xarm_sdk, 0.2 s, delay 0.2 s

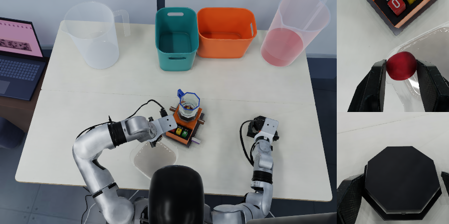R 377 -355 27, 82 -26 -50, -29 -96 1, 78. L 284 61 131, 29 -21 -94, -88 -43 -18, 29. Camera -16 21 990, 41 1 -91, 5 -100 1
right.set_servo_cartesian([377.2, -354.7, 26.6, 178.7, -59.9, -16.0])
right.set_gripper_position(801)
left.set_servo_cartesian([284.2, 60.6, 130.7, -169.2, -17.8, -67.2])
left.set_gripper_position(298)

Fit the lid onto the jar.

right.set_servo_cartesian([379.6, -351.8, 25.8, 180.0, -60.2, -16.6])
right.set_gripper_position(557)
left.set_servo_cartesian([334.0, 37.8, 186.1, -163.7, -27.6, -63.0])
left.set_gripper_position(133)
